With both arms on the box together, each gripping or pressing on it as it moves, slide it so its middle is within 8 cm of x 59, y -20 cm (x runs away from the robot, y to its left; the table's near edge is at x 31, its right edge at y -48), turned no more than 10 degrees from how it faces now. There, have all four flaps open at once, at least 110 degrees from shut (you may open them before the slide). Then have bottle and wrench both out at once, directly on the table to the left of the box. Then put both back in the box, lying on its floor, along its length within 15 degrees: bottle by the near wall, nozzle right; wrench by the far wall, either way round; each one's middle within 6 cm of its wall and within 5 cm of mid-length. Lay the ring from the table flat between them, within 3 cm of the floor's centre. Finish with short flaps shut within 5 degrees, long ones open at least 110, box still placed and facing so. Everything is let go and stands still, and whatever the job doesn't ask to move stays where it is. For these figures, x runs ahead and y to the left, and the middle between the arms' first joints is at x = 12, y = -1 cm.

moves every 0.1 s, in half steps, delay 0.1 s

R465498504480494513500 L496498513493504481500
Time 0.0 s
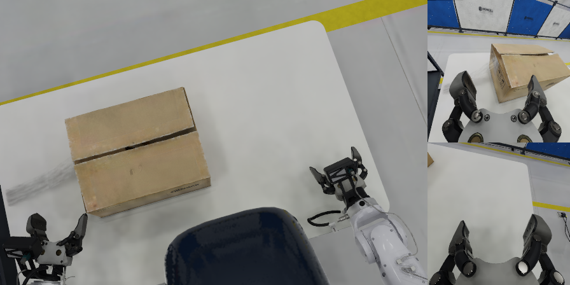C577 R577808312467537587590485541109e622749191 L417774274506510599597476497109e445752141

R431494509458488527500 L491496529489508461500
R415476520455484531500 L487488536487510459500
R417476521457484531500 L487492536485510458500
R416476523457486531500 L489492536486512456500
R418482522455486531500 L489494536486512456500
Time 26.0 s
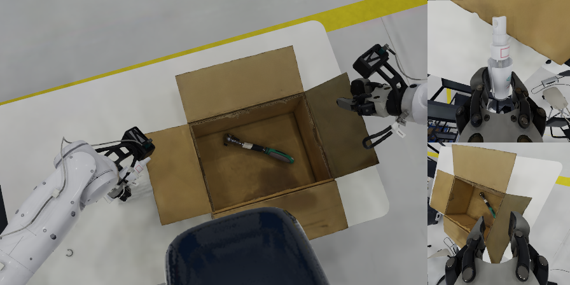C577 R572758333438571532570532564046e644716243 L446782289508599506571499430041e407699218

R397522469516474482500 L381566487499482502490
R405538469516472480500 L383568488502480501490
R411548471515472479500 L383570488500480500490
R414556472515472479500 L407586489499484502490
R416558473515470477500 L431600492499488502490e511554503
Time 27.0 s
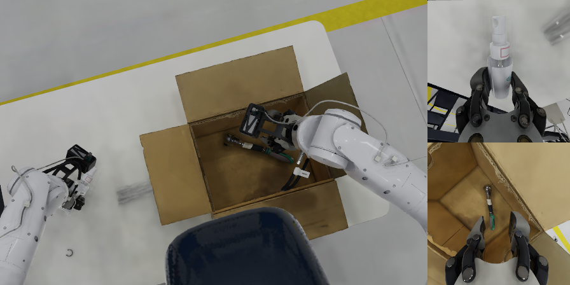C577 R532784321457585530535485593046e623735257 L411822286506599509583500444041e408716214

R478510489501494498500 L499524496
L501510498
L501506496
L501504496
L501504496
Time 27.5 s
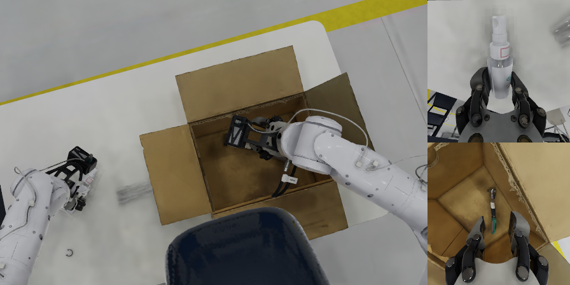C577 R527787319458586529529483594046e619737258 L411825286506599509583500445041e409718216

L501504496
L501504496
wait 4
R502544501 L500500500500500500531
R504588501500498500500 L500500500500500500531
R506616495 L500500500500500500524
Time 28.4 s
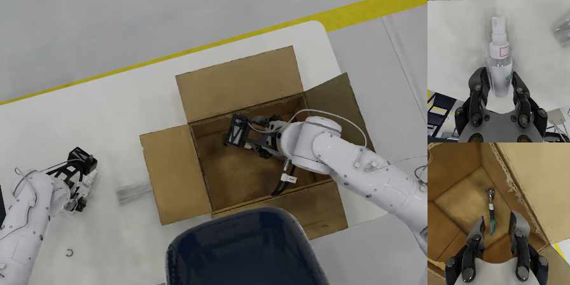C577 R528791320458585530529481594046e618738258 L411826286506599509583500445056e409719216

R504614495496498499500 L500500500500500500507
R501608496
R501604496
R499582496
R500562494
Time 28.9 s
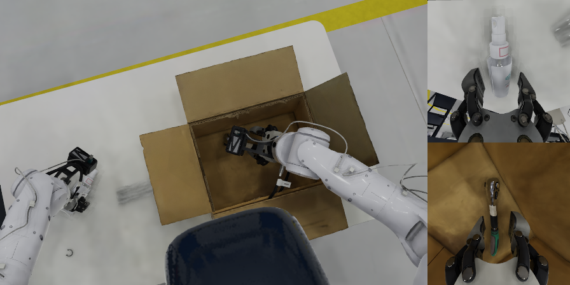C577 R528817321458586529528482594046e614744254 L411826286506599509583500445071e409719216

R499536498
R499522496
R499508498
R499504498
hold
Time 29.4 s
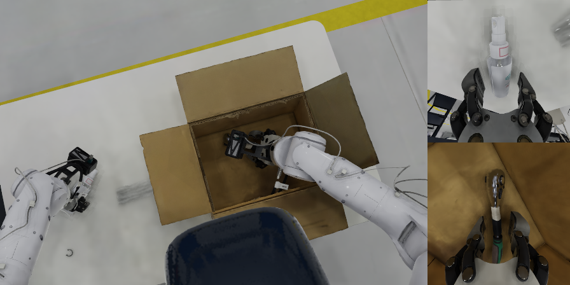C577 R528824320458586528528483594046e612746254 L411826286506599509583500445071e409719216

hold
R498500499500498500460
R498500499500498500460
R498500499500500500467
R498500499500500500482
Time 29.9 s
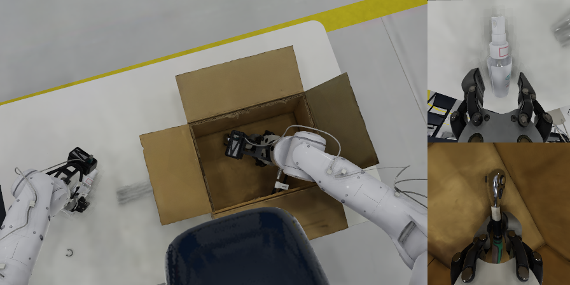C577 R528824320458586528528483595018e612746254 L411826286506599509583500445071e409719216

R498500499500500500482
R498500499500500500482
R502470494
R503442489
R502400492
R506374495
R502358499
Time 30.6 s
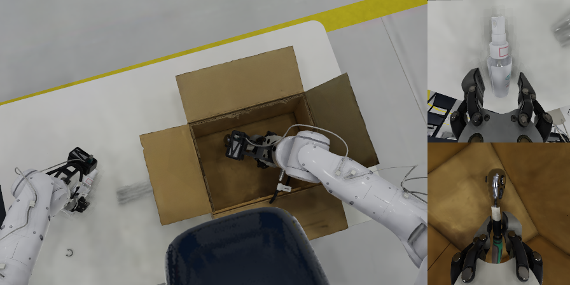C577 R529812317459587527528484595018e616743254 L411826286506599509583500445071e409719216

R502356499
R486366477503498503490
R468374459503494503490
R439414425501490502490
R418446405501490502490
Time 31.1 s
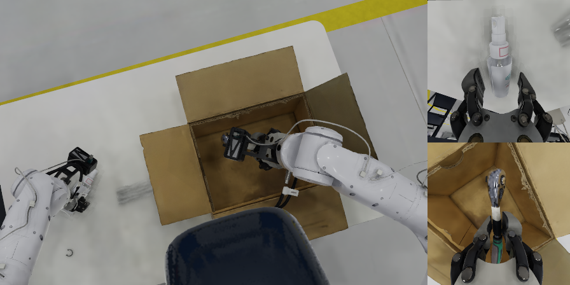C577 R525781309458587526526484595018e619738258 L411826286506599509583500445071e409719216

R403470383497486503490
R403474385497486503490e441510528
R404478388497488503490e435504535
R405480390499488502490
R400494395499490502490
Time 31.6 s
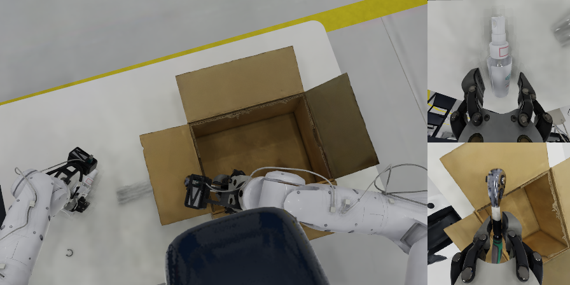C577 R504775282456587520519487597018e605741263 L411826286506599509583500445071e409719216

R397508396499490504490e403510519
R399526405499494502490e403502517
R399536418
R401546420
R403552421
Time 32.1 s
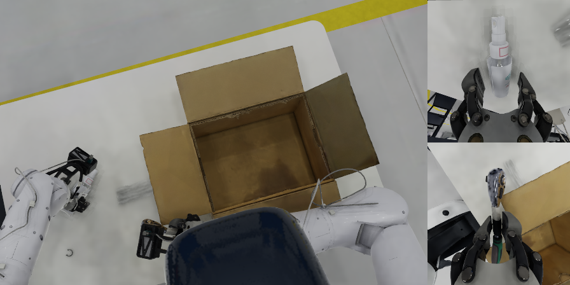C577 R479781260454587519515487598018e582745264 L411826286506599509583500445071e409719216

R429576443e439508482
R452596465e465508483
R484610497
R498610508
R507610512
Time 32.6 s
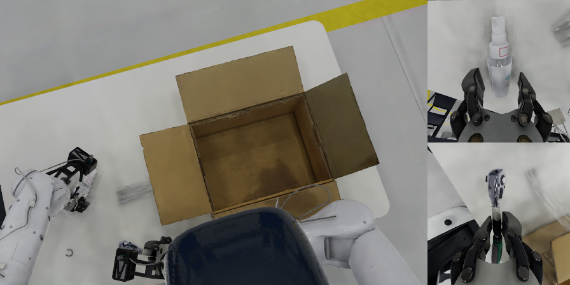C577 R465803250453586518514487598018e570749258 L411826286506599509583500445071e409719216

R511610514
R510588509
R505564504
R498534499
R499518498
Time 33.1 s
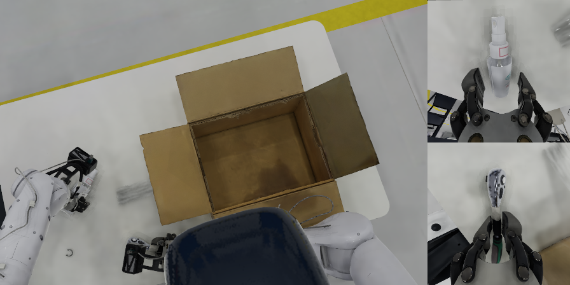C577 R467824252454587518514487598018e571753253 L411826286506599509583500445071e409719216

R498506499
hold
hold
hold
R498498499499500502527
R498498499499500502527
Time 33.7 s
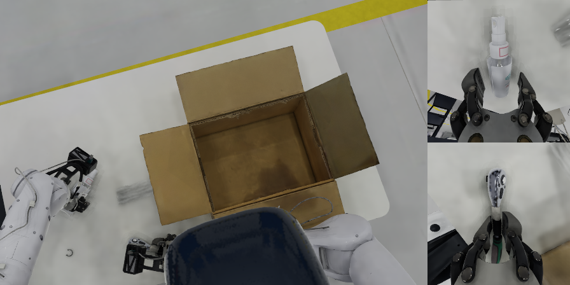C577 R467826252454587518514487598020e571754252 L411826286506599509583500445071e409719216

R502500501500500500522
R504502501500500500505
hold
hold
hold
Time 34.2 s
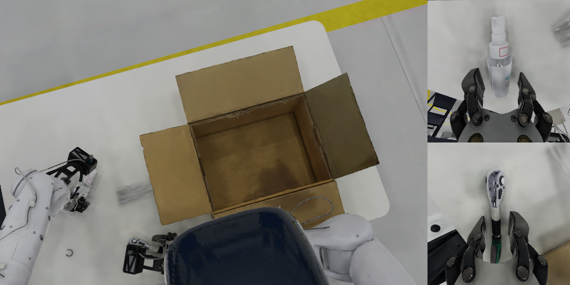C577 R466825252453587518514488598043e571754252 L411826286506599509583500445071e409719215

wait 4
R501500498502500494500 L502500501508500494500
R499500498503502489500 L503500503517498491500
R494498498505502489500 L498502499518496489500
R492496498505502489500 L504502501519496487500
R496498499506502487500 L502502501520496487500
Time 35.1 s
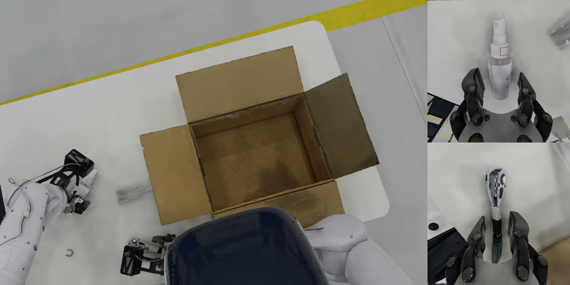C577 R467826252460589520515484598043e568753252 L411826287512597520584501446071e406718211

R494498498505502489500 L502502499520496487500
R496498499504502495500 L501502498511498491500
hold
hold
hold
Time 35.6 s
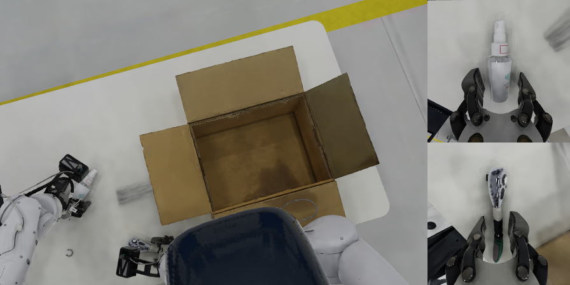C577 R467826251465591523515481597043e563752251 L412826287519593531585500447071e404719205

hold
R498498501500500500460 L500500500500500500460
R499500502500500500460 L500500500500500500460
R500500500500500500469 L500500500500500500465
R500500500500500500483 L500500500500500500484
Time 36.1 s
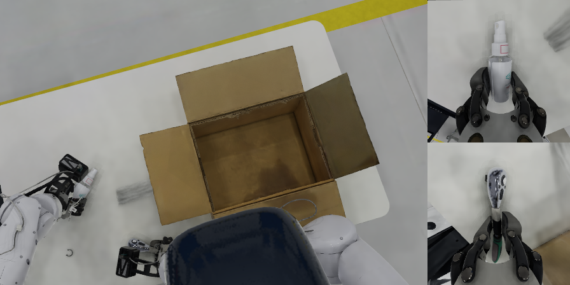C577 R466825252465591523515481597017e563752252 L412826287519593531585500447041e404719205

R500500500500500500483 L500500500500500500484
R500500500500500500483 L500500500500500500484
R500470500
R500440500
R491396495
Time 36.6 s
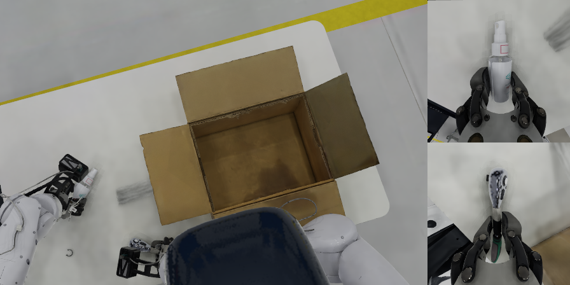C577 R467823251467591523515481597017e563751253 L412826287519593531585500447041e404719205

R490372493
R486358492
R488356490
R501360504501496504490e478406581
R513364520503492505490e489366605
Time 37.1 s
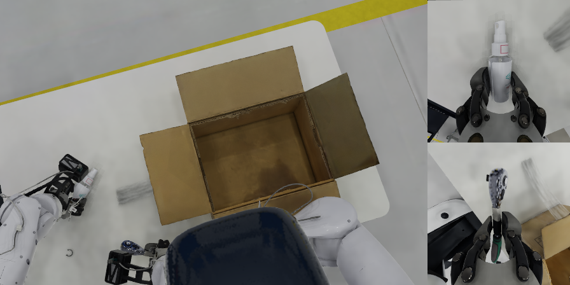C577 R467792248467592521515483597017e562743262 L412826287519593531585500447041e404719205

R550404578511488503490
R577442606511484503490
R601474618506488500490
R599476615506488502490e639442537
R597484615506486502490e639436523 L500480500
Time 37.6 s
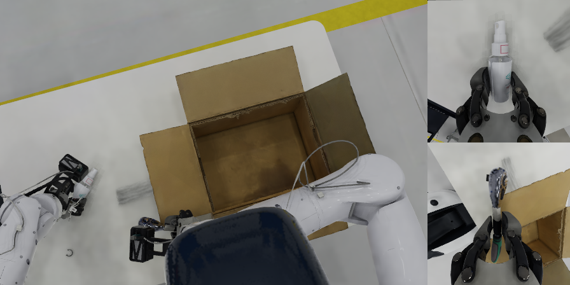C577 R483776266463591520502479598017e579725278 L412826287519593531585500447041e404718205

R597484621508486500490 L500460500
R596496620506486500490 L500434506
R590502619506482502490 L502424507
R587512620508482502490 L502420507
R585514621508482502490 L503418505
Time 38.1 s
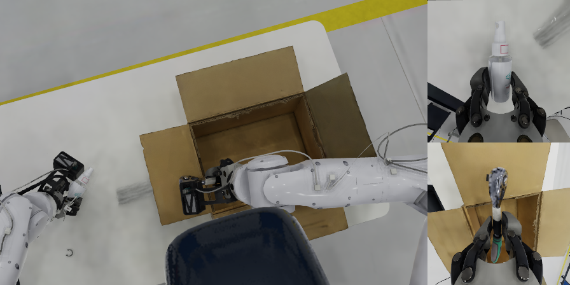C577 R505775293458589517483474595017e608714278 L411814286519594530585500448041e401713201

R582526618506482500490 L507418506502502501490
R580534616506482500490 L513418506502504501490
R557572588504488499490 L529422502501508498490e492486479
R537604565502496499490 L538426499501510498490e493490481
R512630529e473562494 L553438497499514496490
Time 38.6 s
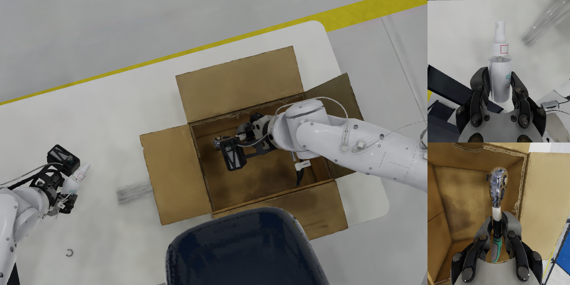C577 R522786319455588515468469589017e617713274 L415796286519594528583500445041e398707196

R501634517e462568493 L560446495499516498490
R489624516 L564452494499518498490
R488612526 L569458493499520498490
R490584520 L569462493499520498490
R496564507 L573462493497520497490
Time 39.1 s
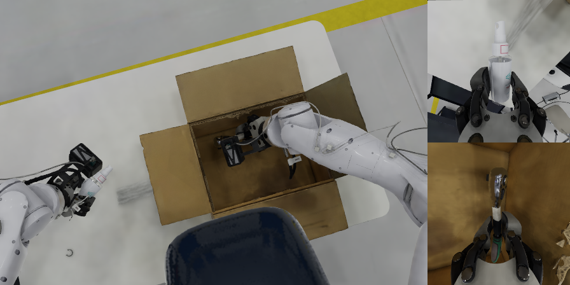C577 R522816326455588514467469589017e607725274 L430784284525594523574496433041e397705196

R496536499 L573462493497520497490
R496520499 L573462495499520498490
R496506501 L571462492499520498490e506506521
L571462492499522498490e508506523
L547478495499514496490
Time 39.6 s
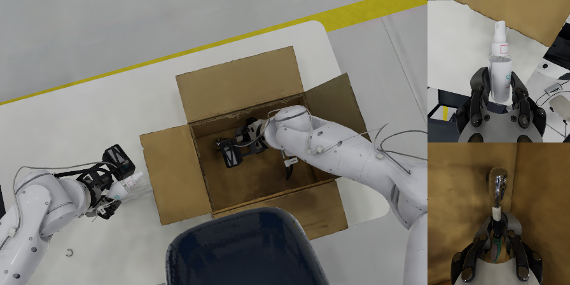C577 R522823326456589514467470590017e603729274 L447776281531594515562492422041e399704200

L517492499
hold
L499496502
L499496502
hold
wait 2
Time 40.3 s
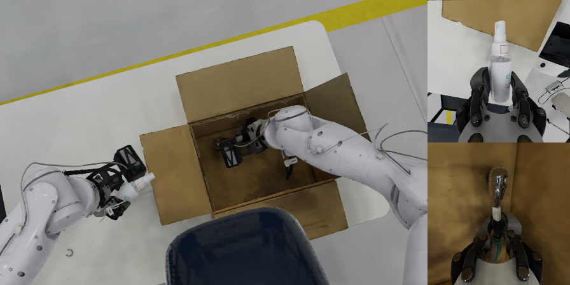C577 R521823326456589514467470590017e603728274 L451774281533594513558491419041e399704202

hold
R500498500502500501518
R500498500500500500518
R504470493500500500515
R507440490
R511404478
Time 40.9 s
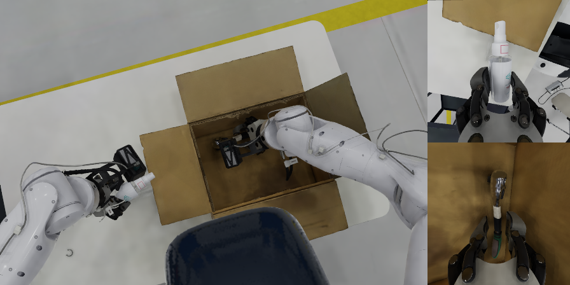C577 R521819325455588514468469590033e605727274 L451774281533594513558491419041e399704202

R516388467
R521370473 L549502510498506499490
R523360480 L600502522496512499490
R538358491501504502500 L630502524495518496490
R553364491498510506500e568452468 L624506525495518496490
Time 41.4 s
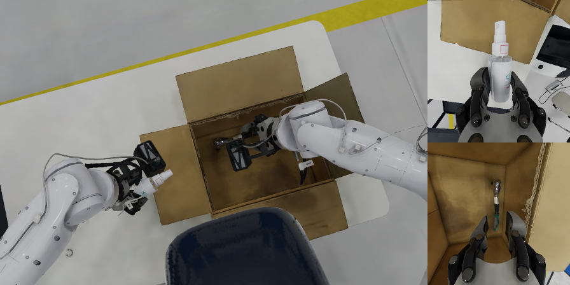C577 R525789319455588513468470590033e620715271 L464774284534593510553489416041e404705211

R588392499495524509500e586456444 L622506526495518496490
R612414502494536515500 L622506524495516496490
R637438503489542516500 L622508526494516498490
R641442503489544516500 L622508524494516498490
R645450504489544516500 L622510524495516496490
